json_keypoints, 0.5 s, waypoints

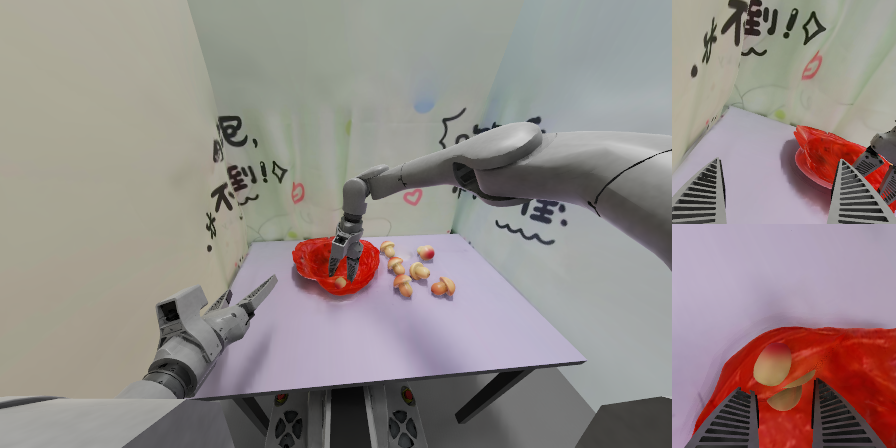R 360 15 35, -15 14 -98, 42 90 7, 61. L 214 248 178, 94 -3 -35, 9 -94 32, 119. Base. Camera -116 28 583, 84 0 -54, 0 -100 -1
{"right": {"points": [377.1, -2.0, 152.7, 342.6, -21.4, 32.4, 376.8, 52.1, 38.2]}, "left": {"points": [101.4, 251.9, 220.6, 220.1, 182.9, 200.7, 207.2, 313.8, 155.6]}, "base": [0.0, 0.0, 0.000]}

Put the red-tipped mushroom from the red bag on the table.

{"right": {"points": [376.0, -1.5, 147.4, 354.4, 6.8, 29.2, 362.8, 24.9, 30.6]}, "left": {"points": [101.5, 251.9, 220.5, 220.2, 182.8, 200.7, 207.3, 313.8, 155.5]}, "base": [-0.5, -0.8, 0.000]}
